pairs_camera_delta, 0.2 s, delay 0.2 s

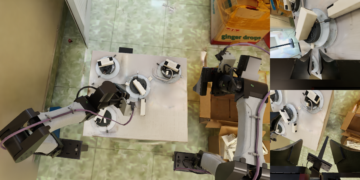R 273 -11 879, -38 -22 90, 92 -5 38, 84. L -50 -7 1013, 68 -21 71, -24 84 48, 18. Camera 1037, 0 -25 -97

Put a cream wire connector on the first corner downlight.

R: rotation rx=-0.1 ry=+0.0 rz=+0.0 grip=-1 | L: position x=+5 y=-6 z=-6 rotation rx=-0.4 ry=+1.0 rz=-1.1 grip=-1
